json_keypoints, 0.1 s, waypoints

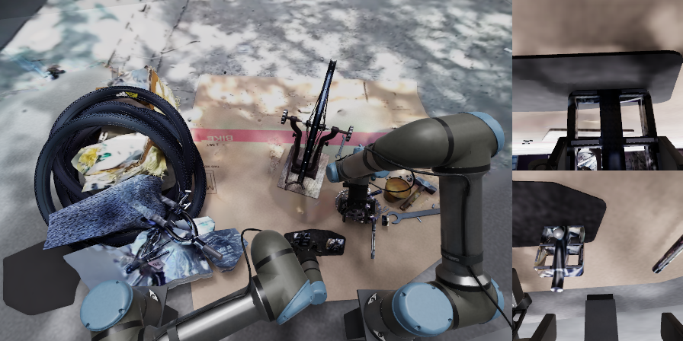R 381 -398 181, -69 1 -73, -3 -100 1, 87. L 345 -184 60, 84 6 -54, -5 100 3, 75. Camera -101 22 1313, 55 0 -84, 1 -100 0
{"right": {"points": [463.8, -399.3, 268.1, 382.9, -344.4, 180.2, 379.5, -451.6, 181.8]}, "left": {"points": [243.8, -190.8, 124.4, 342.5, -136.2, 61.6, 347.2, -231.0, 58.5]}}

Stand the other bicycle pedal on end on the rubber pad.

{"right": {"points": [463.0, -399.0, 267.3, 382.1, -344.0, 179.4, 378.8, -451.6, 181.0]}, "left": {"points": [243.6, -190.7, 123.6, 342.1, -129.9, 61.3, 347.4, -237.4, 57.7]}}
